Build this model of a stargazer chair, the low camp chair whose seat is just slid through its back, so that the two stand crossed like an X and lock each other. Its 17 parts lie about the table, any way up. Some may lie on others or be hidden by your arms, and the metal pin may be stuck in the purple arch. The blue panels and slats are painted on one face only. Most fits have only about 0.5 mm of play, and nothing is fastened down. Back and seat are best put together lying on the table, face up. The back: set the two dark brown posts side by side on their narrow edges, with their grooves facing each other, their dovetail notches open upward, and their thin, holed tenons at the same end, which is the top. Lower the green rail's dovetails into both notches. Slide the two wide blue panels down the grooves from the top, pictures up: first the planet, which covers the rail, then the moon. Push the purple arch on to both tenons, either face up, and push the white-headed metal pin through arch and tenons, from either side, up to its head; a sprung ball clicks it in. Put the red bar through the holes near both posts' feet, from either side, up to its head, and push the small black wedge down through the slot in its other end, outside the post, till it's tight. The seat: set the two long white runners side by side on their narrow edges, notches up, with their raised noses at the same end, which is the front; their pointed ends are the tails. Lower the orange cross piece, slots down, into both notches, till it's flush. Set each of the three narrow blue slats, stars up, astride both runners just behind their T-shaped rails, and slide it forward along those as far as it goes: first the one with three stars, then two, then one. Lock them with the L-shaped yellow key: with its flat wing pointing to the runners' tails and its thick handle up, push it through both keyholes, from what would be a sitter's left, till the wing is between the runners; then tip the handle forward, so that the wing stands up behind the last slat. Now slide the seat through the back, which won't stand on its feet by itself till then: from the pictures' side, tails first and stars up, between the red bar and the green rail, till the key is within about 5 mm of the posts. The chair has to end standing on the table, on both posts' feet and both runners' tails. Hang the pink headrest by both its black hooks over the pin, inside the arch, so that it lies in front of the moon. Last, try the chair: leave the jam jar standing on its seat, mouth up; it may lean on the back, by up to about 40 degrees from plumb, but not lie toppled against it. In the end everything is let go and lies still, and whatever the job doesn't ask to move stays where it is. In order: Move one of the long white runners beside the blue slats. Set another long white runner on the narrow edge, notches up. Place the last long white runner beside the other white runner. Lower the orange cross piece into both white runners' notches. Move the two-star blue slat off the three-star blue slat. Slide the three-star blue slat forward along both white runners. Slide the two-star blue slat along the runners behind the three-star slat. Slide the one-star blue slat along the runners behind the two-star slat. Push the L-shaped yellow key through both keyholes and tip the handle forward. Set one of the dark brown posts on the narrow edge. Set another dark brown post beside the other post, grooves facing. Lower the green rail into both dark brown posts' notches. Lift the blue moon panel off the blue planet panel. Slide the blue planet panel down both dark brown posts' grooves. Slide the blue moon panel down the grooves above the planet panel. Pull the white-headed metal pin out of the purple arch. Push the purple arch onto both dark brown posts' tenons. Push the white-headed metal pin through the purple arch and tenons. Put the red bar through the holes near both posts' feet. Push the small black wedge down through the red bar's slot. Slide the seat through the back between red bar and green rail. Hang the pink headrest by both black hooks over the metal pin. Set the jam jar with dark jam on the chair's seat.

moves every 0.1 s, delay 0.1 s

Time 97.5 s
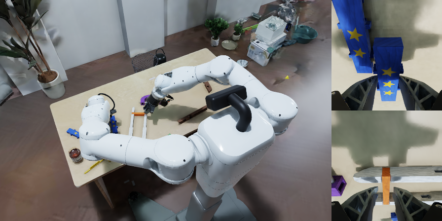C551 R472762458453588501498499400020e567664436 L415765446484590541407501463027e440671351

R540490502500499497500 L531496496497481498490
R542493503500499496500 L531498495498482498490
R541493504501500496500 L531498496498483498490e502511502
R541494504501500496500 L531499496498482499490e504512505
R540495503500500497500 L531499497499482499490
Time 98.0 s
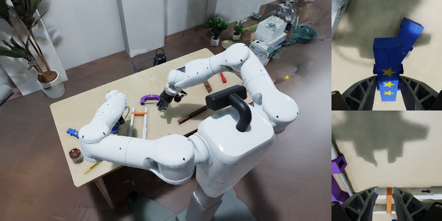C551 R495758459460591501499500400020e584653441 L430764442472592528429500429027e441673352

R541494503500500497500e533490504 L532499496499482500490
R541494503500500497500 L530498495500482501490
R541493503500501497500 L533499495500482501490
R544493503500500496500 L533499495500480501490
R546493504500500496500 L535499496501480502490
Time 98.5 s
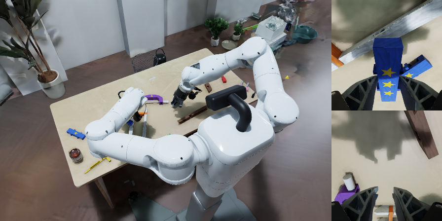C551 R514756461465594501499500400020e598648441 L443763439462591516457498410027e445677359

R546493504500500496500 L534499495501480503490
R546494503500500496500 L534501495501480503490
R545494503500501496500 L533502496502480504490
R542494503500501497500 L525506496502484504490
R538494503500500497500e531496491 L519509497501489503490e514495521
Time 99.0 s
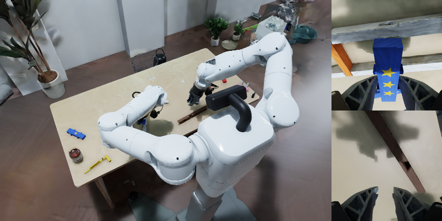C551 R539753463472596501499501400020e614642438 L460764436452588502495500400027e452680370

R530495503e525498492 L509510497500494502490e509491516
R523496502500501499500 L501507502
R512498501 L498504501
R504499500
hold
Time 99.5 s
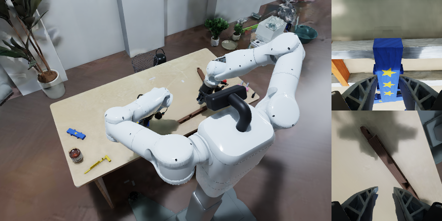C551 R547751463474596501498501400020e621641436 L461767436450587501498500400027e455680374

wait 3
L501501500500499499490
L502502501
L501503501
L501503501e503489507
L500503500e503487508
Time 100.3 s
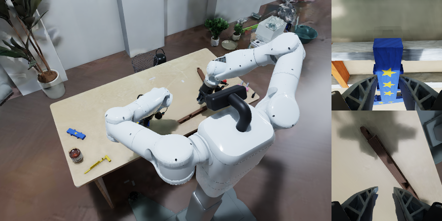C551 R547751463474596501498501400020e621641435 L462769436452588500499500400027e456680375

L497500502
L499502501
L500503500
L500504499e503493506
L500504500e504491507
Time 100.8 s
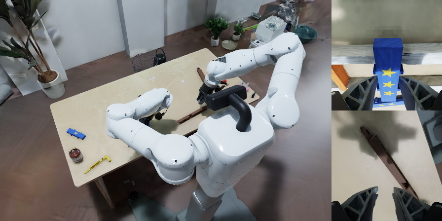C551 R547751463474596501498501400020e621641435 L462770436452588500499500400027e457677377

L498501501
L499503501
L500500500
hold
hold
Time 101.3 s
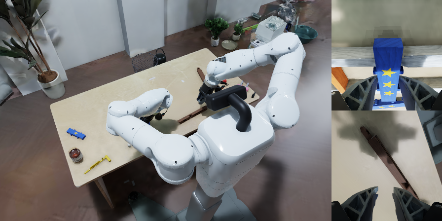C551 R547751463474596501498501400020e621641435 L461770436451587501499500400027e457675378

hold
L500500499500500500508
hold
L499500498
L499500497
L499500496e501492503
L500500496e501490504
